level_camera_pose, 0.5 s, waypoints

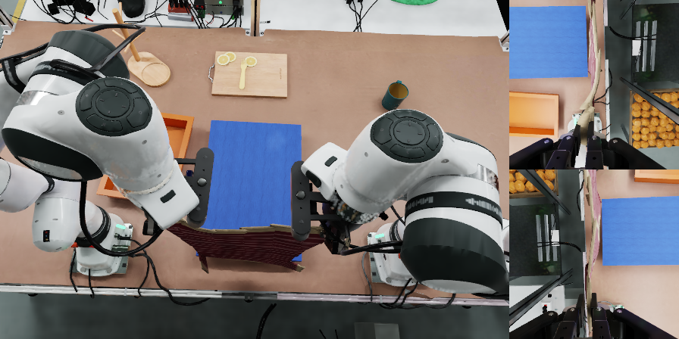R 153 671 161, -6 100 -6, 4 6 100, 13. L -159 649 189, -6 100 -3, -7 -4 -100, 12. Camera 1282, 2 92 40, 100 -2 0
R538668290494600494504506600013 L460662297494600497493496400012

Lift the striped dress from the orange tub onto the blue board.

R540664289500600495505505600000 L461663293497600495494495400000
